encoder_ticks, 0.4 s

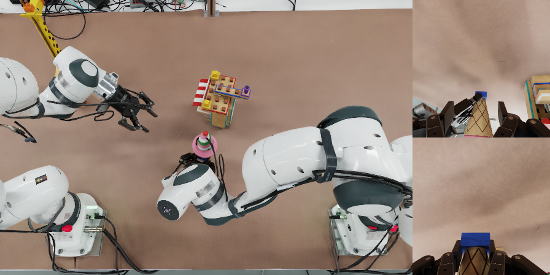R joints 74 39 13 -100 -54 110 -36, 201 47 60, 65 -26 -72, 41 91 4, 40. L joints 27 -7 -49 -149 -60 118 -44, 301 238 157, -33 -64 -70, 91 -42 -5, 63. Camera -89 23 1038, 35 1 -94, 0 -100 -1
2885,2492,2199,907,1432,3301,1637,40,2358,1973,1492,350,1364,3396,1548,63

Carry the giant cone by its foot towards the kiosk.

2893,2545,2192,979,1437,3274,1603,0,2351,1919,1500,323,1319,3384,1581,63
